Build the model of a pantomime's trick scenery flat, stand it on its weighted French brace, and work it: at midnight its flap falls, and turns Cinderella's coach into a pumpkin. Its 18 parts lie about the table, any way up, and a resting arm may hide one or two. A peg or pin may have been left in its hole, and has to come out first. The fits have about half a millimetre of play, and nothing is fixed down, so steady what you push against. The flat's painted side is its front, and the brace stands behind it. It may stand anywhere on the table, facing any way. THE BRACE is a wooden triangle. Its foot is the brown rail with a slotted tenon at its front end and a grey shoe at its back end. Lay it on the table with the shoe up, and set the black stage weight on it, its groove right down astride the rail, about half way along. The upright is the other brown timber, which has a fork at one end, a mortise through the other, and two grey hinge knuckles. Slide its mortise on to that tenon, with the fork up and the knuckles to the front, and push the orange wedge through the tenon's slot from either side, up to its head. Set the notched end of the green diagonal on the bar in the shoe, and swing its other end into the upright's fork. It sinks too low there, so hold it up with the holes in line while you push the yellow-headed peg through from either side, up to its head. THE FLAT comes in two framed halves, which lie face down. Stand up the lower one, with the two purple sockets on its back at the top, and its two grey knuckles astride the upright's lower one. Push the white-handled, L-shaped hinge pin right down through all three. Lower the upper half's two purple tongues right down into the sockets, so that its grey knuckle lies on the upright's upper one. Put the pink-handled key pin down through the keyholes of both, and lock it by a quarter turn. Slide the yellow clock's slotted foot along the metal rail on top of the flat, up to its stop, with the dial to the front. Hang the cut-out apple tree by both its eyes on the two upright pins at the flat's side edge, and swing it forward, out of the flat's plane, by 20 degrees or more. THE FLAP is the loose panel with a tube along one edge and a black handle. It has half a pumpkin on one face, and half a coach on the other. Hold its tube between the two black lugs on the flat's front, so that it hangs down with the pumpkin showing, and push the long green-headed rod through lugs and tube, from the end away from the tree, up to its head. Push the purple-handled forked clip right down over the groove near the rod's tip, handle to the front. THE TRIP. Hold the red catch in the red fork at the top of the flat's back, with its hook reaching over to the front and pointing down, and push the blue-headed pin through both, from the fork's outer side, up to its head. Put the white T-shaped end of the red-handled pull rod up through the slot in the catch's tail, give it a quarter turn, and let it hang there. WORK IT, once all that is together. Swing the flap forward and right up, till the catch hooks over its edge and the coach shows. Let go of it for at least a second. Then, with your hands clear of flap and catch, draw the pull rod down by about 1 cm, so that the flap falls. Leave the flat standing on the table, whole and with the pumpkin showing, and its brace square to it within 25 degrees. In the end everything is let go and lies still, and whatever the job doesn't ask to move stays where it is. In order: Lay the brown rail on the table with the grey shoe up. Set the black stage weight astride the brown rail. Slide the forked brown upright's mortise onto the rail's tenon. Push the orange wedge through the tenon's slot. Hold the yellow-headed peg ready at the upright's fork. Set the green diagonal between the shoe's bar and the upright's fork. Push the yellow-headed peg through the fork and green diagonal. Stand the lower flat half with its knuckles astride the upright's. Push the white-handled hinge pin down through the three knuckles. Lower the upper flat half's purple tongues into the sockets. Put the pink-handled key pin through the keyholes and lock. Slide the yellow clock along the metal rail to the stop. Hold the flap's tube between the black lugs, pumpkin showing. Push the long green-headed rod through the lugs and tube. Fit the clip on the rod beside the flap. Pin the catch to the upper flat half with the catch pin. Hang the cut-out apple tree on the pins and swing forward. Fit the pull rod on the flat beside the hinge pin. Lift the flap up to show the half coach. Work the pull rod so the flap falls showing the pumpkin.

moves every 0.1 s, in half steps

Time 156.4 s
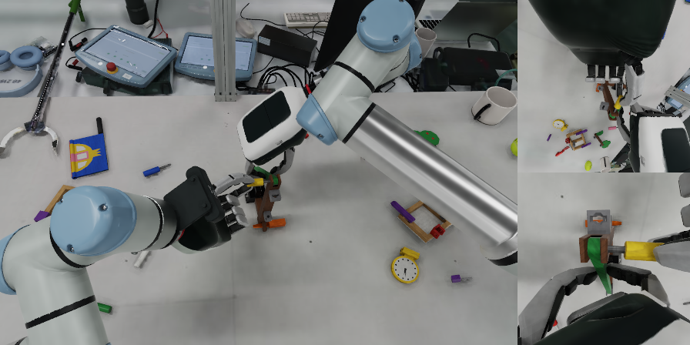C558 R510657349505599487402503481010 L500645339577506563496600496014

R485498494500498500495 L508500494
R485498494500498502495 L507500495
R485498494500498502495 L507500495
R485498494 L508500494
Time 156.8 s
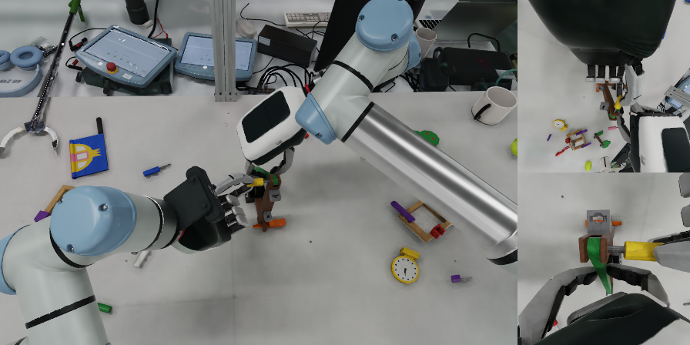C558 R509657349506599487402503480010 L500645339577506563496600496014

R485498494 L508500494
R485498494 L507500495
R485498494 L507500495
R485498494 L508500494
R485498494 L507500495
R485498494 L507500495
R487498495 L507500495
R487498495 L507500495
R485498494 L507500495
R485498494 L507500495
R485498494 L507500495
R487498495 L507500495
R487498495 L507500495
R485498494 L507500495
R485498494 L501498494
R487498495 L494498492
R487498495 L488498491
R489498495 L483498492
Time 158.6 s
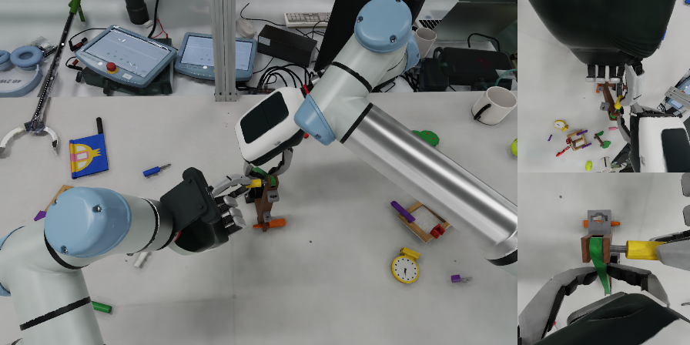C558 R508657348505599487402503480010 L499645338578506563496600496014

R493498496 L481496494
R496498499 L479496493
L483496494
L484498496
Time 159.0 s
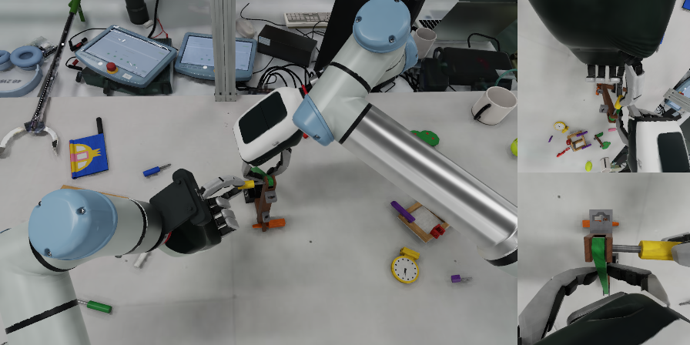C558 R508657348505599487402502480010 L495645337578506563496600496014

L492498498
L496498499
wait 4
L498498498
L497498497501502496490
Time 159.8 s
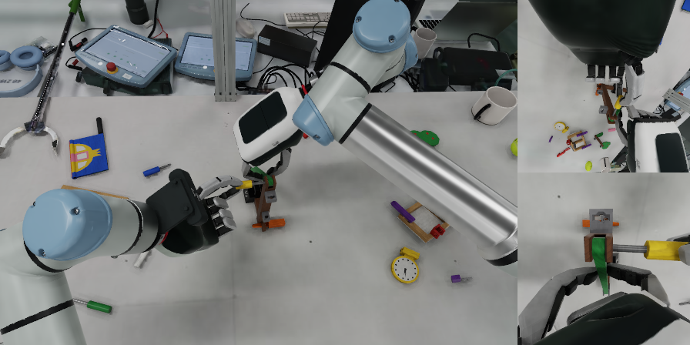C558 R508657348505599487402502480010 L494645337578506563496600496014

L495498497
L495500497501502494490
L495500497
L495498497501500496490
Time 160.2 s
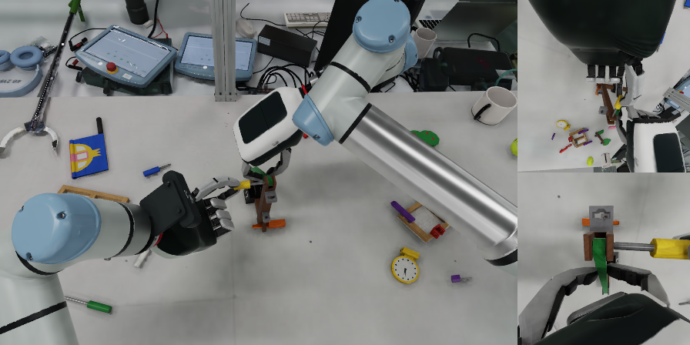C558 R508657348505599487402502480010 L493644337579503562499600497014

L495500497501500496490
L495500497501502494490
L497502497
L496506499
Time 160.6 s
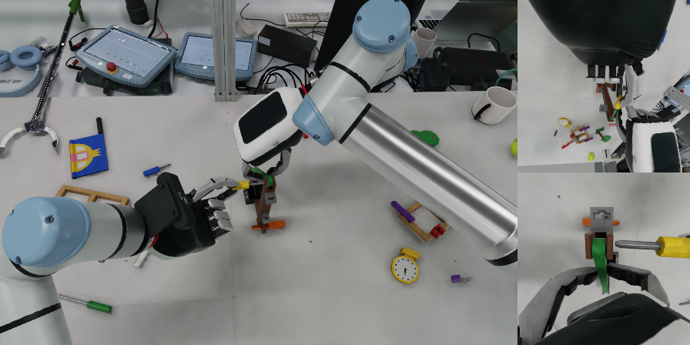C558 R508657348505599487402502480010 L493643336579500561502600497014

L498506502
L498506502
L498504502
hold
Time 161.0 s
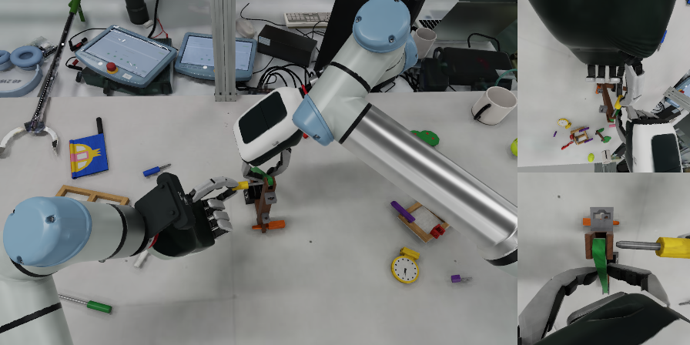C558 R508657348505599487402502480010 L493644336579500561502600497014

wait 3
L500500498500498502490
R500500500 L500502498499498504490
L500500498499496504490
L502500498499498504490
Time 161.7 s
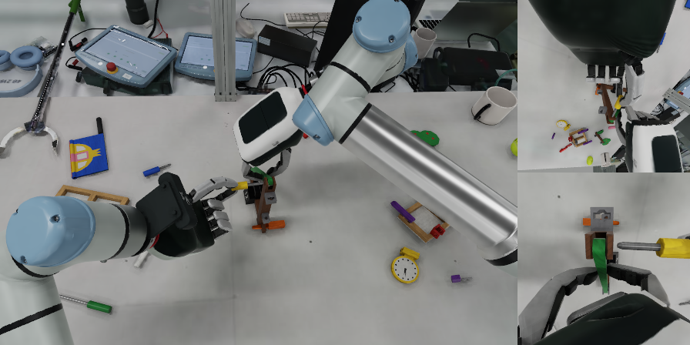C558 R508657348505599487402502480010 L492644336578502562500600497014

L502500498499498506490
L502500498499498506490
L501500496
L501500496499496504490
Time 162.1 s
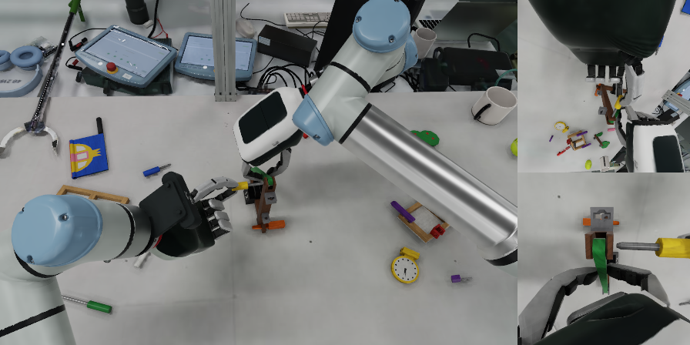C558 R508657348505599487402502480010 L492644336577505563497600496014

L501500496499496506490
L500500498499496506490
hold
hold
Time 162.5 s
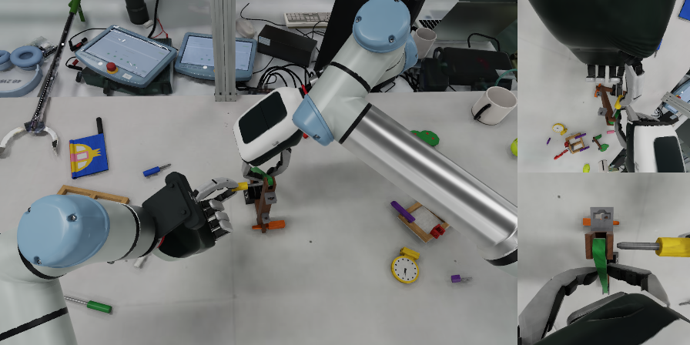C558 R508657348505599487402502480010 L492644336576507565494600495014

hold
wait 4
R500502498
R500502498502500500495 L500502502
hold
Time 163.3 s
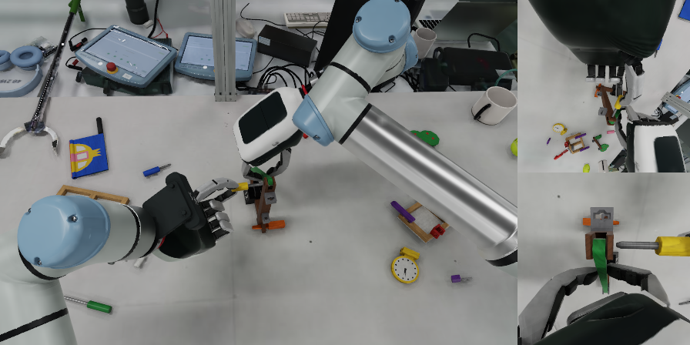C558 R508657348505599488402502480010 L492644336576507565494600495014

hold
L500502502
L502502502500500502490
L503504505
L503506505
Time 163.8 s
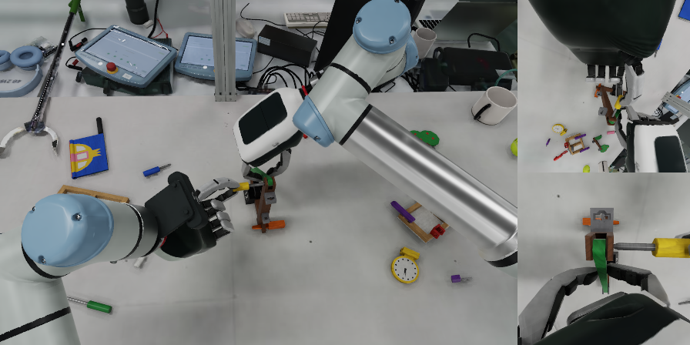C558 R508657348505599488402502480010 L493645336576508565494600495014

L503506507
L505504505
L503502503
L504502501
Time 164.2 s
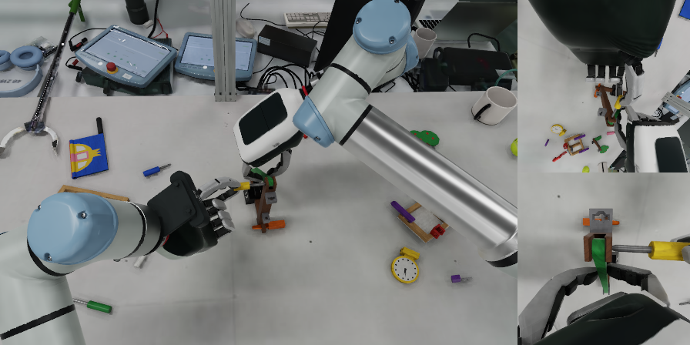C558 R508657348505599488402502480010 L493646337576508565493600495014

L504500499
L506498499
L506498499
L506500499
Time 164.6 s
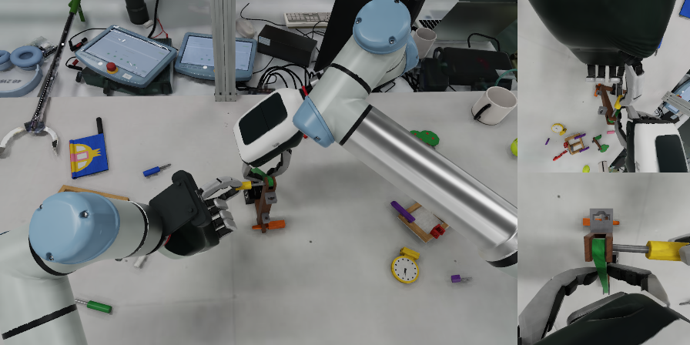C558 R508657348505599488402502480010 L494645337576508565494600495014

L504502499
hold
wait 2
L504500501
L508500502500498500490
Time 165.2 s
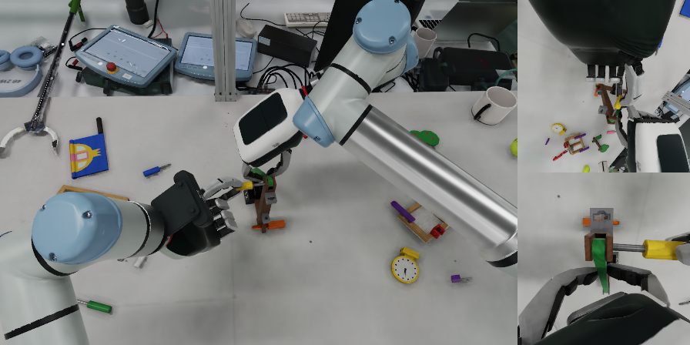C558 R508657348505599488402502480010 L495645337576508565493600495014

L510500500
L513500499500498500490
L508500500
L504500499
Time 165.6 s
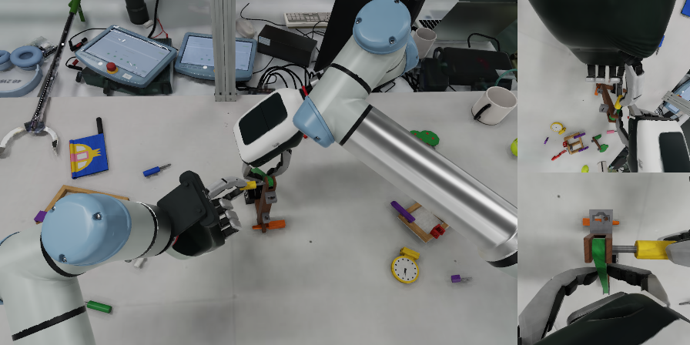C558 R508657348505599488402502480010 L497645337575508566493600495014

hold
hold
R500500500500500500514
R500500500500500500507
hold
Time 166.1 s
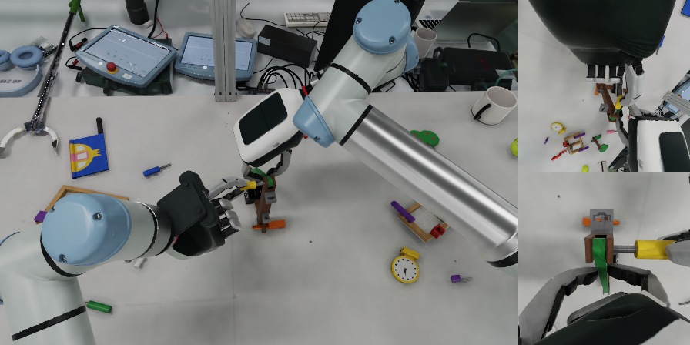C558 R508657348505599488402502480010 L497645337575508566493600495014

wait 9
L508500502
L516500504
L521500505
L524500503
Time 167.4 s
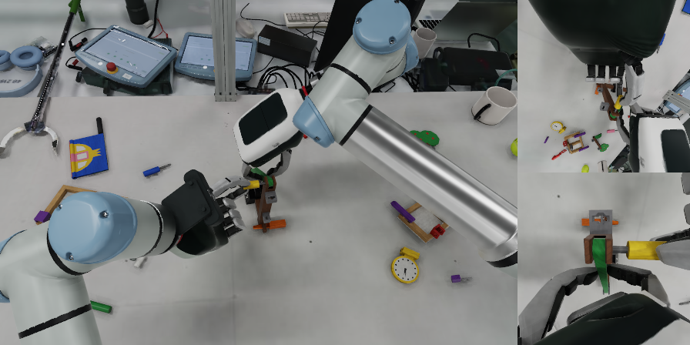C558 R508657348505599488402502480011 L499645338575508566493600495014

L522500503
L522500503500500502490
R495500497 L516500502
R493500496 L515502499
